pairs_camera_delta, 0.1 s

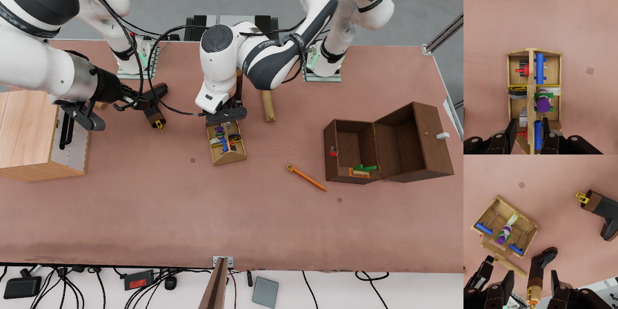R -260 -163 605, 32 -2 95, -79 -56 25, 49. L -32 -138 765, 0 32 95, -98 20 -7, 35. Camera 936, 0 -32 -95

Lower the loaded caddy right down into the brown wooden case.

R: position x=+0 y=+0 z=+0 grip=+1 | L: position x=+1 y=+3 z=+17 rotation rx=+0.1 ry=+0.1 rz=+0.1 grip=-1
